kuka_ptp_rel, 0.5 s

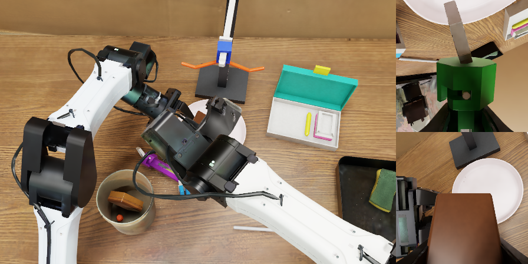R joints 50 91 82 -53 32 74, 318 -12 228, 68 -2 -73, -38 -86 -34, 48. L joints -15 130 110 -74 57 -61, 377 0 144, -27 -80 -53, 79 -50 35, 24. Camera -2 -2 867, 46 -1 -89, 1 -100 1

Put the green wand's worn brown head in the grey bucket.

R: PTP_REL {A1 3.34, A2 -0.72, A3 1.57, A4 -4.37, A5 1.63, A6 3.53}
R: GRIP(45.6)
L: PTP_REL {A1 0.07, A2 0.16, A3 0.21, A4 -0.26, A5 0.01, A6 -0.01}
L: GRIP(0.0)
